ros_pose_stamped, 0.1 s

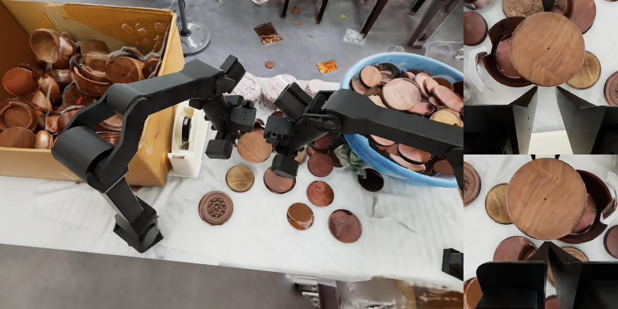R 249 75 77, 7 35 -94, 98 -18 1, 0. L 268 194 84, -5 -34 -94, -99 15 0, 23. Camera -60 178 657, 44 3 -90, 9 -100 1
right_pose: {position: {x: 0.2492, y: 0.0750, z: 0.0775}, orientation: {x: -0.757, y: -0.629, z: -0.140, w: 0.112}}
right_gripper: {position: 0.0000}
left_pose: {position: {x: 0.2680, y: 0.1935, z: 0.0838}, orientation: {x: 0.644, y: -0.745, z: 0.113, w: 0.134}}
left_gripper: {position: 0.0235}

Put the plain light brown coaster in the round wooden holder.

right_pose: {position: {x: 0.2840, y: 0.0725, z: 0.0782}, orientation: {x: -0.753, y: -0.627, z: -0.154, w: 0.125}}
left_pose: {position: {x: 0.3029, y: 0.1853, z: 0.0820}, orientation: {x: 0.639, y: -0.748, z: 0.119, w: 0.134}}
left_gripper: {position: 0.0237}
